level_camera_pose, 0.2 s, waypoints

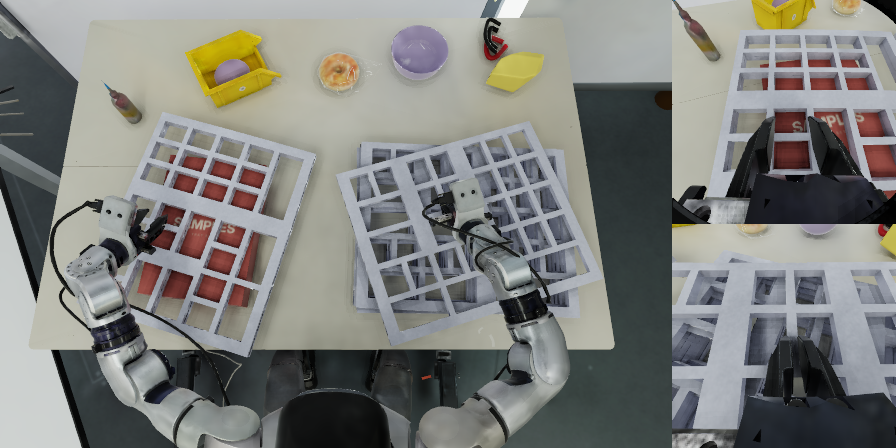R 211 787 260, -24 63 74, 96 2 29, 8. L -349 756 219, 26 62 74, 94 -1 -33, 35. Camera 880, -1 97 26, 100 1 0
R553697315476563574596502529008 L413689305526562574594499467035

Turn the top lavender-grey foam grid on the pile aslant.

R551697313463563568588501547000 L422689310529563572593499464035
